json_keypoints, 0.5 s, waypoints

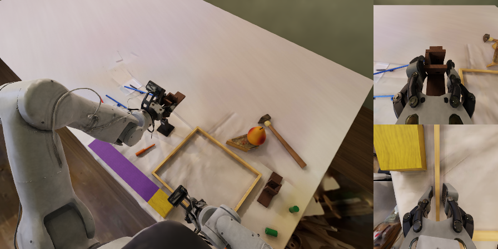R 274 90 17, 0 50 -86, 100 0 0, 22. L 520 418 167, 94 8 -33, 8 -100 0, 48. Camera 177 17 868, 38 33 -86, 66 -75 0
{"right": {"points": [273.6, 29.2, 120.6, 253.3, 89.9, 17.0, 295.0, 89.7, 17.1]}, "left": {"points": [407.1, 408.6, 206.7, 522.5, 383.9, 166.4, 517.1, 451.5, 166.6]}}

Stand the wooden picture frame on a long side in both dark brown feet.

{"right": {"points": [273.0, 23.9, 139.7, 250.7, 84.5, 36.0, 296.1, 84.3, 36.1]}, "left": {"points": [406.9, 408.7, 206.5, 520.7, 405.6, 166.4, 518.8, 429.8, 166.5]}}
